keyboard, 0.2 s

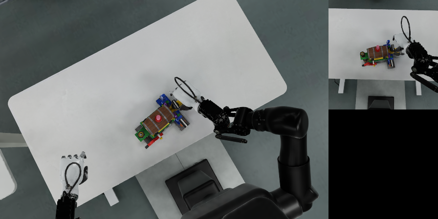R 52 1216 165, -55 78 -31, -55 -5 83, 60, tips -68 120 184, -63 191 194, -65 125 143, -84 131 131, -103 137 120. L -291 1141 -75, 32 92 21, -13 -18 97, 28, tips 38 113 195, 41 174 210, 45 124 155, 66 127 146, 87 134 139. Camera 1395, 0 99 11, 100 0 0

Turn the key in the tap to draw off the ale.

R> a1 f9 e3 x3 L> z6
